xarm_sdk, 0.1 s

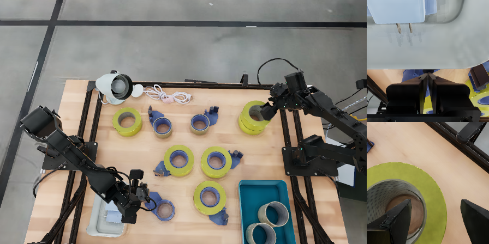R 215 -320 118, 42 41 -81, 70 -72 0, 49. L -182 175 62, -4 -42 -90, 100 -6 -1, 0. Camera -305 20 1040, 42 1 -91, 2 -100 0
right.set_servo_cartesian([215.1, -320.3, 118.3, -179.9, -35.6, 44.1])
right.set_gripper_position(517)
left.set_servo_cartesian([-181.6, 175.1, 62.3, -179.2, 25.2, 86.7])
left.set_gripper_position(0)

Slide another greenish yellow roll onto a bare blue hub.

right.set_servo_cartesian([215.4, -321.1, 117.3, -179.9, -35.5, 44.0])
right.set_gripper_position(514)
left.set_servo_cartesian([-179.9, 177.8, 57.5, -179.8, 23.5, 86.1])
